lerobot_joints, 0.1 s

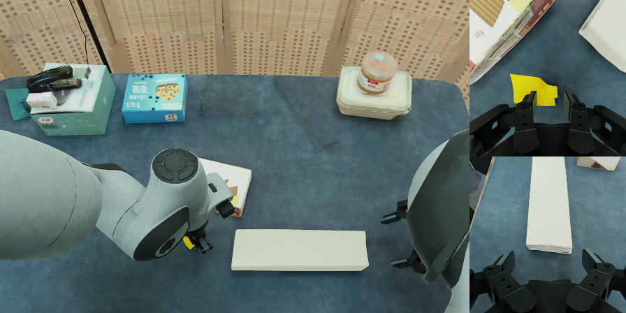R joints -2 16 -41 -139 42 111 151, 330 -410 85, 0 67 -75, 100 0 0, 85. L joints -21 12 -12 -149 8 161 -27, 361 8 38, 0 0 -100, -84 -54 0, 36. Camera 77 -79 860, 52 -1 -86, -1 -100 0
{"right_j1.pos": -1.5, "right_j2.pos": 16.1, "right_j3.pos": -40.6, "right_j4.pos": -138.8, "right_j5.pos": 42.2, "right_j6.pos": 110.5, "right_j7.pos": 151.2, "right_grip.pos": 100, "left_j1.pos": -21.0, "left_j2.pos": 12.1, "left_j3.pos": -11.6, "left_j4.pos": -149.2, "left_j5.pos": 7.7, "left_j6.pos": 160.5, "left_j7.pos": -27.2, "left_grip.pos": 42}

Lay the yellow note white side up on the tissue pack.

{"right_j1.pos": -1.5, "right_j2.pos": 16.1, "right_j3.pos": -40.6, "right_j4.pos": -138.8, "right_j5.pos": 42.2, "right_j6.pos": 110.5, "right_j7.pos": 151.2, "right_grip.pos": 100, "left_j1.pos": -21.3, "left_j2.pos": 13.3, "left_j3.pos": -11.1, "left_j4.pos": -149.1, "left_j5.pos": 8.5, "left_j6.pos": 161.7, "left_j7.pos": -27.7, "left_grip.pos": 42}
